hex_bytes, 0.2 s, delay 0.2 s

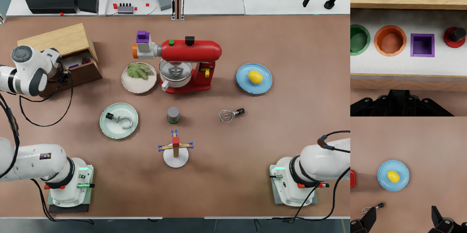R 511 569 650, 7 100 -3, 100 -7 0, 89. L -586 948 565, -11 96 26, 93 1 36, 20. Camera 1058, -1 93 36, 100 1 0

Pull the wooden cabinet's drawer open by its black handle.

8008008008008008000077B18047EB800800800FF7
